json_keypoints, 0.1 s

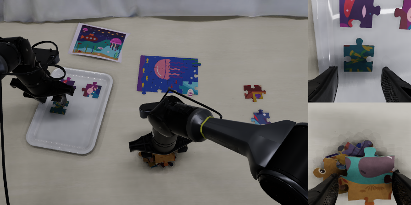R 243 -19 34, 1 2 -100, 17 -99 -2, 60. L 382 283 56, 3 -7 -100, -17 -98 6, 53. Camera 4 -1 754, 47 0 -88, 1 -100 0
{"right": {"points": [242.2, -21.8, 154.2, 236.5, 20.2, 35.1, 250.2, -58.2, 33.4]}, "left": {"points": [378.0, 290.9, 176.1, 375.4, 246.6, 58.7, 388.1, 318.7, 54.2]}}

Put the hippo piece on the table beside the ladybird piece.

{"right": {"points": [243.2, -20.5, 164.0, 238.2, 19.9, 44.9, 251.1, -54.6, 43.1]}, "left": {"points": [378.0, 290.8, 175.9, 375.3, 246.7, 58.5, 388.0, 318.6, 54.0]}}
